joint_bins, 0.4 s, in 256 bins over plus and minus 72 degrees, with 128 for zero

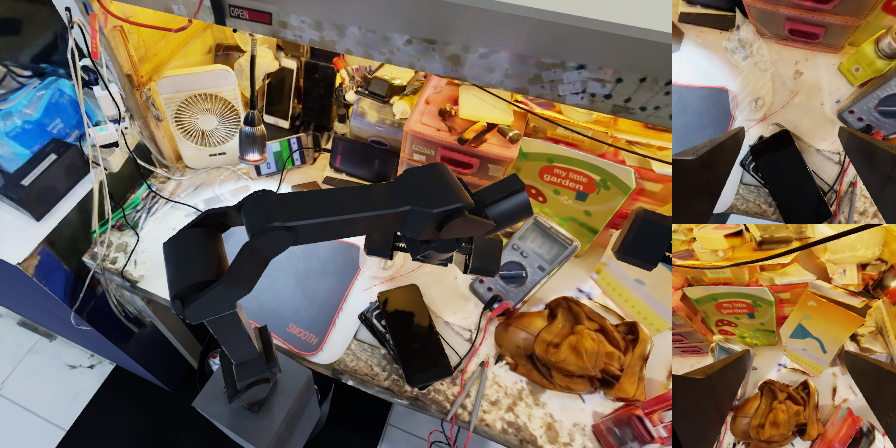R joints 1 68 74 -45 0 -1, 348 -225 280, 77 1 -63, 2 -100 1, 86. L joints -41 89 74 -61 -21 -55, 282 65 140, 40 12 -91, 28 -96 0, 86. Camera -95 4 720, 50 30 -81, 49 -87 -2

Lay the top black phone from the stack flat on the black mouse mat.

128 128 128 128 128 128 254 113 132 120 120 139 75 254
